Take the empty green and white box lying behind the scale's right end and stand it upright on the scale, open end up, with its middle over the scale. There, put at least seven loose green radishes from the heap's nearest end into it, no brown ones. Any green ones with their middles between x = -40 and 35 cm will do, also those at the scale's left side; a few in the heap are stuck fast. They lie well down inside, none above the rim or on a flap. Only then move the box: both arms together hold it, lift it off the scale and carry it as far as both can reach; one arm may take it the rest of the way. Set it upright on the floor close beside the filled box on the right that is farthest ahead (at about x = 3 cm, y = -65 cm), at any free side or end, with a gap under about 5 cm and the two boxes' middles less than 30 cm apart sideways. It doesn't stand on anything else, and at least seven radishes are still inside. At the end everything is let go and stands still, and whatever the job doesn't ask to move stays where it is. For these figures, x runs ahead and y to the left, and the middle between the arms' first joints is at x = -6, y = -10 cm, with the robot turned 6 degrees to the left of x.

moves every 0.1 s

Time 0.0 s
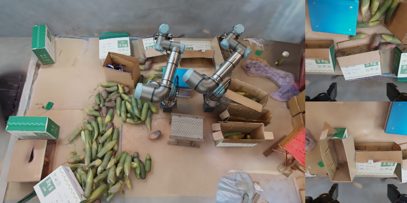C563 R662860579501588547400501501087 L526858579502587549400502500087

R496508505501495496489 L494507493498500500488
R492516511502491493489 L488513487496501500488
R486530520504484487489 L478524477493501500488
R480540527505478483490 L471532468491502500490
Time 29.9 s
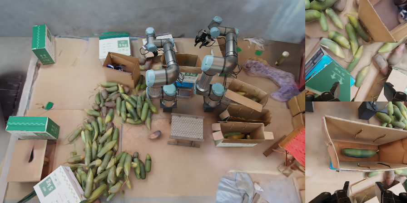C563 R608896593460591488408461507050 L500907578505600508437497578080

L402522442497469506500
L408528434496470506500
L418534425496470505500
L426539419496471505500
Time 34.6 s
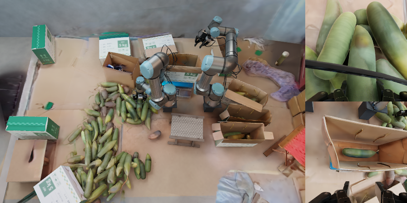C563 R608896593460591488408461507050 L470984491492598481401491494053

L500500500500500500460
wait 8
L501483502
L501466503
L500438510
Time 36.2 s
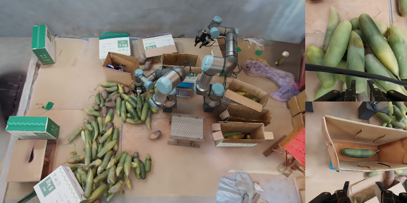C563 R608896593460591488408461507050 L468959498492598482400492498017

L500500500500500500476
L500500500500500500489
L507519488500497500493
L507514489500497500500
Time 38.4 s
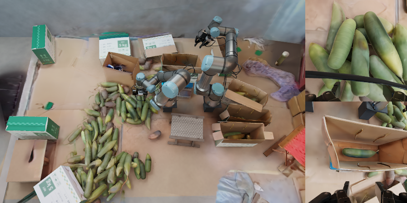C563 R608896593460591488408461507050 L472963493492599491401491494077

hold
hold
L499512500497500500500
L498523500494499499500
L496534499492499499500
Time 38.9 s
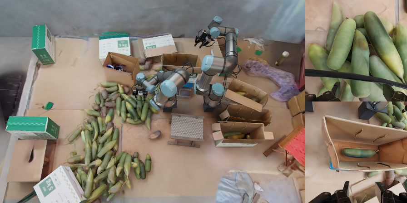C563 R608896593460591488408461507050 L472965493492599489401491494077

L496542498491499499500
L496544496492499499500
L496544495494500500500
L497537495496500500500
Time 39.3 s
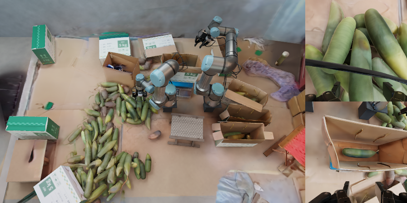C563 R608896593460591488408461507050 L471975493493598483401492494077

L498531495
L498525495
L499522495
L499515496
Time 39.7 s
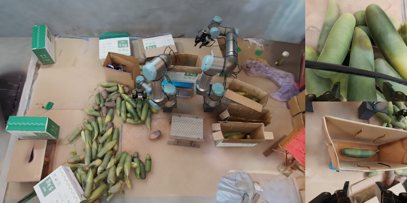C563 R608896593460591488408461507050 L470982491493598481401492495077

L499510497
L500506499500500500460
L500503499500500500460
L500501500500500500460
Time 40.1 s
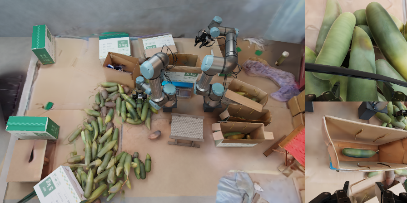C563 R608896593460591488408461507050 L470984491493598481401492495072

hold
L500500500500500500460
L500500500500500500460
L500500500500500500460
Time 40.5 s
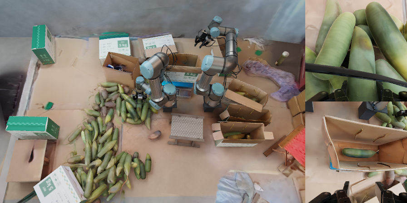C563 R608896593460591488408461507050 L470984491493598481401491495051

L500500500500500500460
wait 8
L501483502
L501466503
L499438510
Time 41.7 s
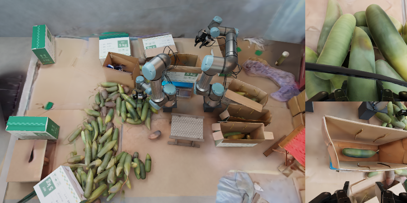C563 R608896593460591488408461507050 L470980491493598481400492495051

L497415516500502500490
L488401531501506500490
L479393544501510500490
L469394559502515499490
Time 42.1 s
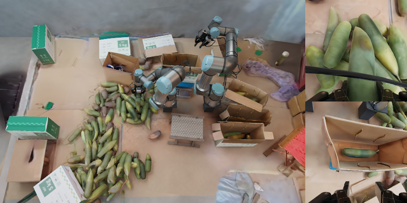C563 R608896593460591488408461507050 L467959498492598482400492499051

L462397571503519499490
L465401582503522499490
L471404590504525498490
L486407597504527498490
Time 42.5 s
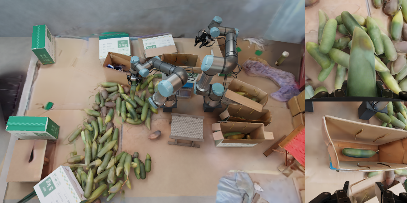C563 R608896593460591488408461507050 L459935517491598485401493516051

L499409601504528498490
L516413603504529497490
L529416603503529497490
L546422601503530497490
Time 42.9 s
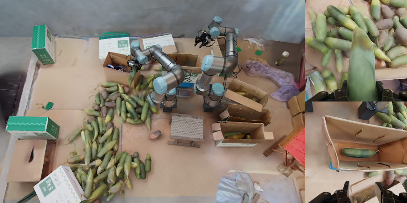C563 R608896593460591488408461507050 L462914541490599491408495538051

L558427599503531496490
L573435593503532496490
L584441588503533496490
L597451579503534495490
